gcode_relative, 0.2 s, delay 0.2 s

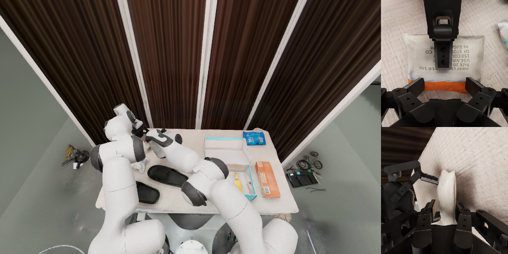R 631 360 42, 33 70 -63, -27 -57 -77, 29. L 648 401 18, -20 -42 -89, -91 42 0, 72. Camera -61 52 1060, 65 1 -76, 6 -100 3

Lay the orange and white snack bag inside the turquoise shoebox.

T1 G91 G1 X0.0 Y0.0 Z0.0 A0.0 B0.3 C0.1 S15.2
T2 G91 G1 X0.0 Y0.0 Z0.0 A0.0 B0.0 C0.0 S72.6
